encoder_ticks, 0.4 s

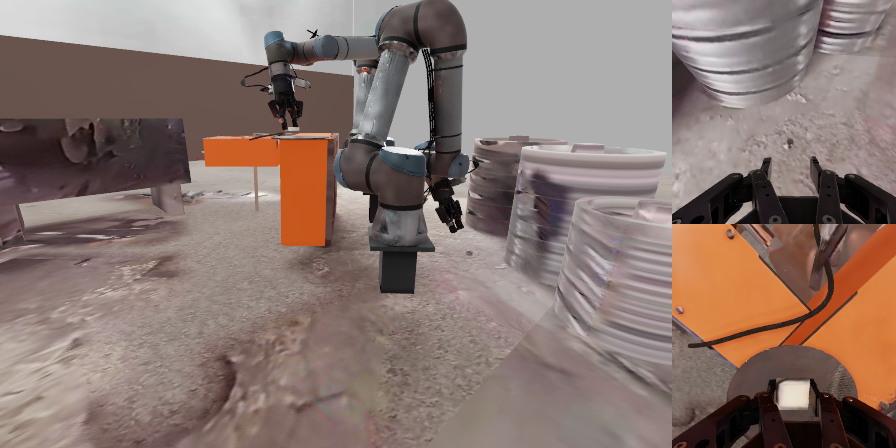R joints 314 -82 -105 -84 104 -91, 355 -75 429, -18 18 -97, -71 -70 0, 41. L joints -42 -66 143 -169 -119 -92, -241 50 86, -37 31 -88, 64 76 0, 50. Camera 128 1172 453, 5 -95 -30, -100 -5 0
5617,1117,852,1098,3235,1018,41,1566,1302,3680,125,689,1003,50

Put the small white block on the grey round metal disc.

5619,1116,846,1105,3235,1015,1,1566,1302,3680,125,689,1003,50
